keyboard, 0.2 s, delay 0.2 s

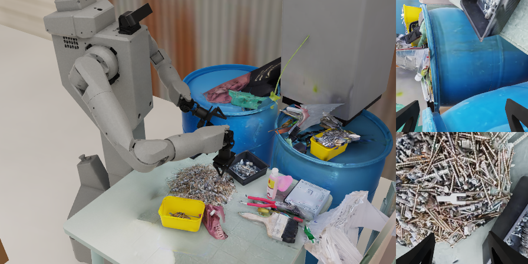R 124 1239 1481, 0 100 0, 57 0 82, 56. L 122 1154 1763, 87 37 -33, -35 93 14, 89. Camera 1317, 0 56 83, 100 0 0

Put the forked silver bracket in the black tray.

R> a4 f3 s3
